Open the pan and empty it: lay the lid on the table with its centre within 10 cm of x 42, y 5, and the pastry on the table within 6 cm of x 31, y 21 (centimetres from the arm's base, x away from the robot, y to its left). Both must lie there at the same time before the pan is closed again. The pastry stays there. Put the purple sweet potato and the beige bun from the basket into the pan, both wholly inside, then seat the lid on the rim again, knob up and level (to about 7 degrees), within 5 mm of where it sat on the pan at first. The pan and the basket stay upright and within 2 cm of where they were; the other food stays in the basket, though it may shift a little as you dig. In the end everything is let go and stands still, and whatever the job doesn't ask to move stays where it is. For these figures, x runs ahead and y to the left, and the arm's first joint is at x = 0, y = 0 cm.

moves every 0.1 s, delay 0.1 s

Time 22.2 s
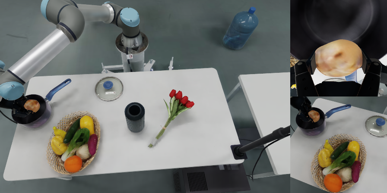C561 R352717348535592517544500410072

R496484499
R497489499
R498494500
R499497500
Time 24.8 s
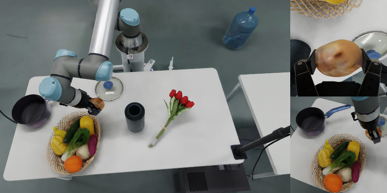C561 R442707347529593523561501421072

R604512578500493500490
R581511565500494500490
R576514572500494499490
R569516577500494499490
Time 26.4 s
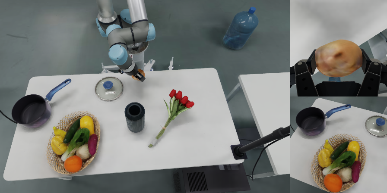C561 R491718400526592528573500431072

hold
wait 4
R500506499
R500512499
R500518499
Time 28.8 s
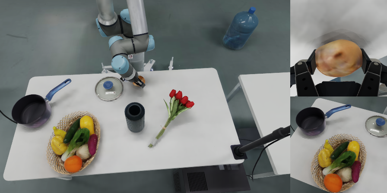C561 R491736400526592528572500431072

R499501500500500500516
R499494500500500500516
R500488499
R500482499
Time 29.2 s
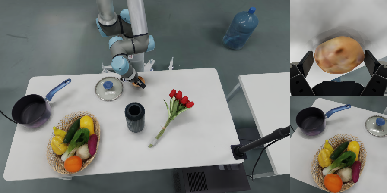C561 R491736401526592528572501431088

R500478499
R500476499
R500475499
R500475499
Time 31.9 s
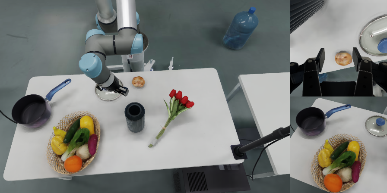C561 R469697358524595517589485457053

R477482480497494500500
R488491490498497500500
R494496496
R497499498
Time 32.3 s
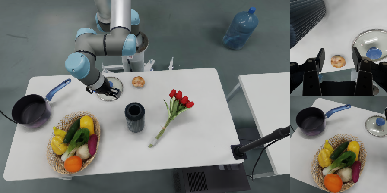C561 R462691352524596515592483463053

hold
hold
hold
hold
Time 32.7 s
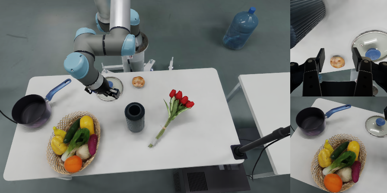C561 R462691351523596515592483464053

R498501493500499500500
R490503472497495499500
R477507444494489497500
R461513415490483496500
R446522393486478496500
R454520412488482497500
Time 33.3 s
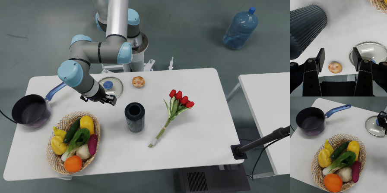C561 R457692340524596512594480472053

R445528408487481497500
R441534412487481498500
R439536417487481498500
R447533433489484499500
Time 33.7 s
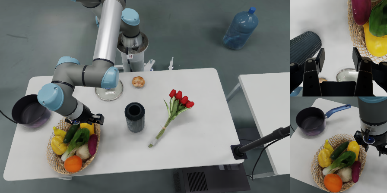C561 R442700314525597505597475492053

R463524455492489499500
R477515473495493499500
R489508486498496499500
R495504493
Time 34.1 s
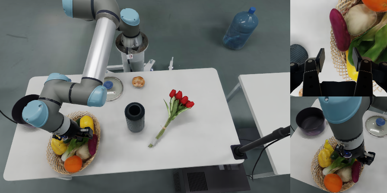C561 R434705304526597502597474502053

R498502497
hold
hold
hold
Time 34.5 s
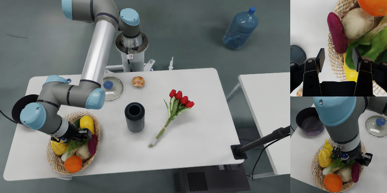C561 R433706303526597502596474504053

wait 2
R502505500
R503511500
R504517500
R505522501
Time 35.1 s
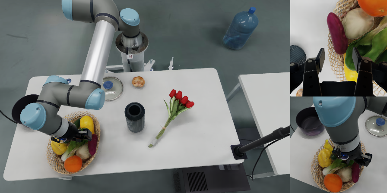C561 R433707303526597502596474504053

R506524501
R505522501
R505522501
R505522500
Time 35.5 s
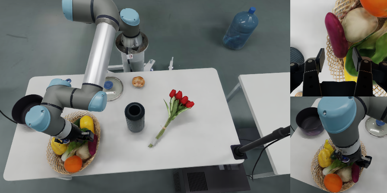C561 R434712303526597502596474504053

R506523500
R506524500
R506525501
R505522501
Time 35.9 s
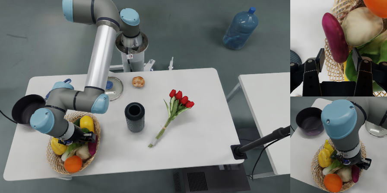C561 R435717303526597502596474504053

R505520501
R504518500
R504515500
R503513500
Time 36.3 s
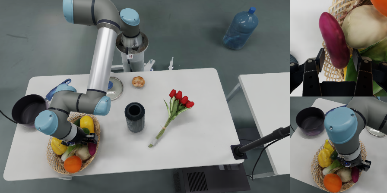C561 R436722303526597502596474504053

R503509501500500500460
R502506501500500501460
R502504501500500501460
R501502500
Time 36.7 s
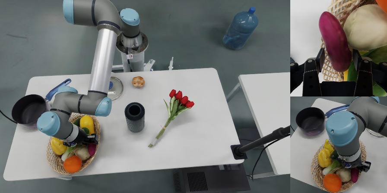C561 R436724303526597502596474504048

R501500500500500500460
R501499500500500500460
R500496500500500500460
R500493500500500500460
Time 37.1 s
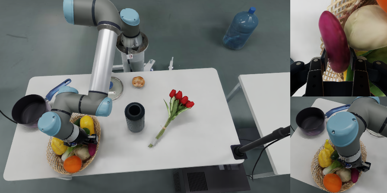C561 R436724303526597502597474504040

R500487500
R500481500
R500478499
R500476499
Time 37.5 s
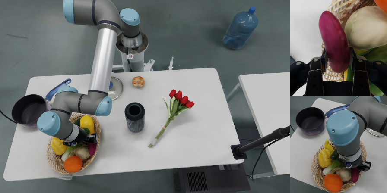C561 R436722303526597502597474504040

R500474499
R500473499
R500473499
R500472499
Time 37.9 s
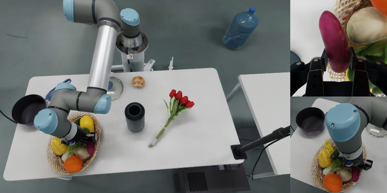C561 R436716303526597502597474504040

R500474500
R500474500
R500474500
R500473499
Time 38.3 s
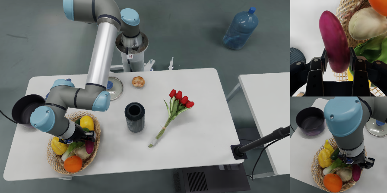C561 R437711303526597502597474504040

R500473499
R500472499
R500474499
R500474500
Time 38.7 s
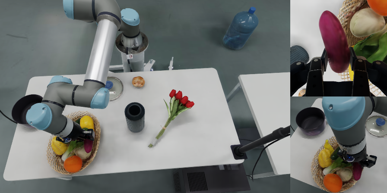C561 R437705303526597502597474504040

R500474500
R500473500
R500473500
R500472499
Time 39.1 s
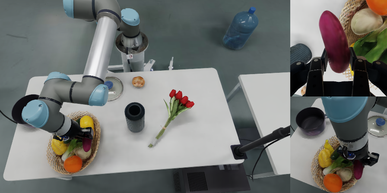C561 R437700303526597502597474504040

R500474499
R500480499
R500486500
R500491500
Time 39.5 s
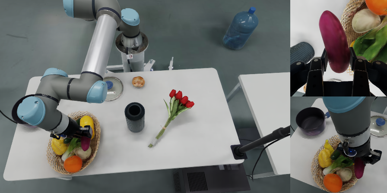C561 R437695303526597502597474504040

R500494500
R500495500
R500496500
R500497500
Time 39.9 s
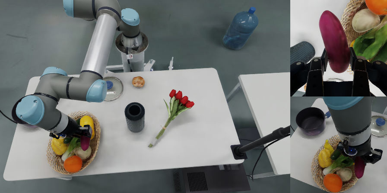C561 R437694303526597502597474504040

R500498500
hold
hold
hold
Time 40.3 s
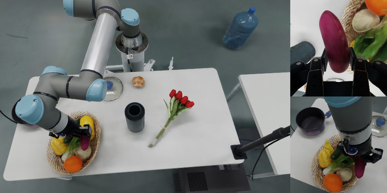C561 R436693303526597502597474504040

R486504503502503502490
R450512513507511507490
R399523530515523514490
R405524529514521513490
R365531550520530519490
R395524541516524514490
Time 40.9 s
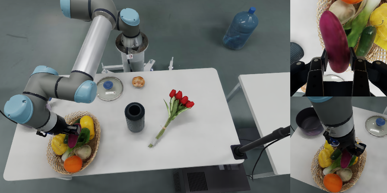C561 R416697309516598508598485486040

R361528565521531520490
R392522553516524515490
R365523576521530520490
R397518561516523516490
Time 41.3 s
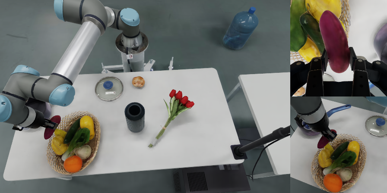C561 R390702320506598519594500465040

R380517579520527519490
R411513562515520514490
R407512569516521515490
R422509561513517513490
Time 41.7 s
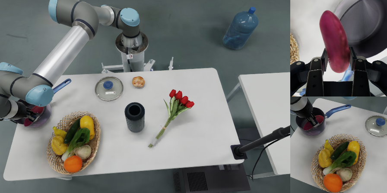C561 R361705338497594534582522447040

R443507546510513509490
R463506531507508506490
R480505517504504503490
R490504509502502501490
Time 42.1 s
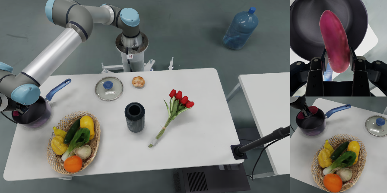C561 R348706348494591541575531441039

R495504504
R498503502
R499503501
R500502501
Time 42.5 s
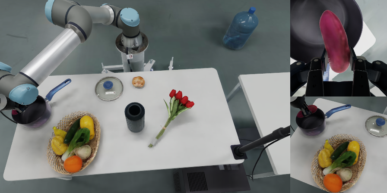C561 R347707349494591542574533441039

hold
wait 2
R500506500
R498512501
R497517501
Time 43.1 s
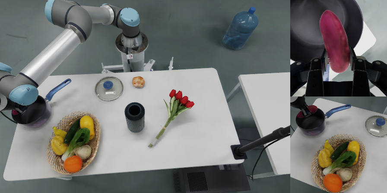C561 R346708350494590542574533441039

R496520502
R496522502
R496524503
R495524503
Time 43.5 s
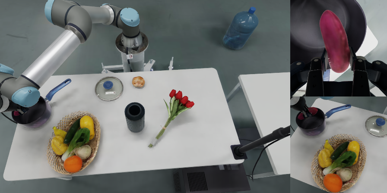C561 R346712350494591542574533441039

R496522503
R496522503
R496522502
R495523502
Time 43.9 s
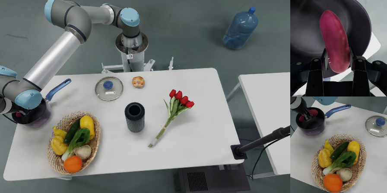C561 R345718351494591542574533441039

R495524502
R495524503
R495524503
R495524503
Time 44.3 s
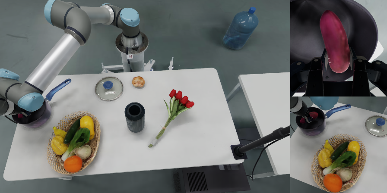C561 R343724351494591542574533441039

R496522503
R496519502
R497517502
R497513501
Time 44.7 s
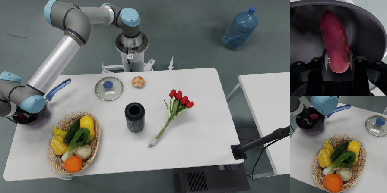C561 R343728352494591542574533441039

R498510501
R499507501501500500514
R499504501501500500513
R499502500501500500513
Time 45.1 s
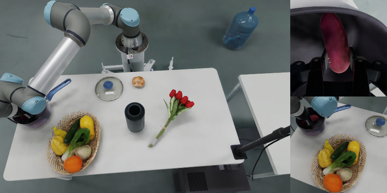C561 R342731352494590542574533441039

R500500500501500500513
R500492499500500500513
R502487498
R503481498
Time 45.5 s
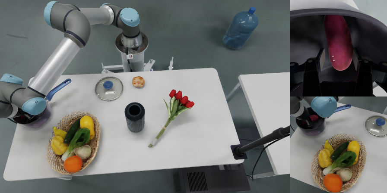C561 R342731352494590543574533441052

R504477497
R505474496
R505473496
R505473496
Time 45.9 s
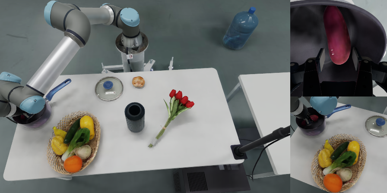C561 R343727352494590543574533441052

R505472496
R505472497
R505472497
R505472497
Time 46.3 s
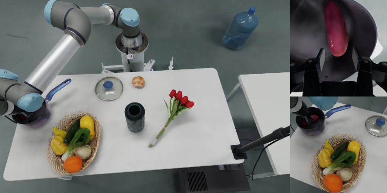C561 R344721351494590543574533441052

R505472496
R505472496
R505473496
R505473497500500500536
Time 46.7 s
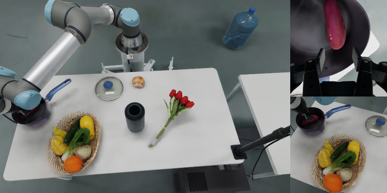C561 R345716351494590543574533441052

R505473497500500500536
R504478497500500500536
R503484498499500500536
R502490498499500500527
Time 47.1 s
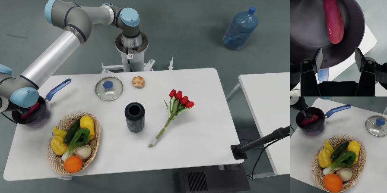C561 R346710350494590544574533441075

R501494499499500500513
R501495499
R501495499
R501496499
